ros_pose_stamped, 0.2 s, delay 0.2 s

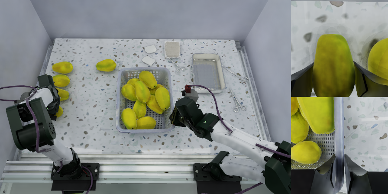R 221 -119 96, 65 26 -71, 2 -94 -33, 14. L 272 459 29, 8 52 -85, 100 -1 9, 64. Camera -159 7 962, 49 0 -87, 1 -100 0
right_pose: {position: {x: 0.2215, y: -0.1190, z: 0.0964}, orientation: {x: -0.923, y: 0.050, z: -0.345, w: 0.161}}
right_gripper: {position: 0.0144}
left_pose: {position: {x: 0.2725, y: 0.4594, z: 0.0290}, orientation: {x: -0.674, y: -0.686, z: -0.223, w: 0.162}}
left_gripper: {position: 0.0637}

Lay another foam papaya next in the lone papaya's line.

right_pose: {position: {x: 0.2217, y: -0.1191, z: 0.0964}, orientation: {x: -0.923, y: 0.051, z: -0.344, w: 0.162}}
right_gripper: {position: 0.0000}
left_pose: {position: {x: 0.2725, y: 0.4598, z: 0.0291}, orientation: {x: -0.673, y: -0.686, z: -0.224, w: 0.163}}
left_gripper: {position: 0.0769}
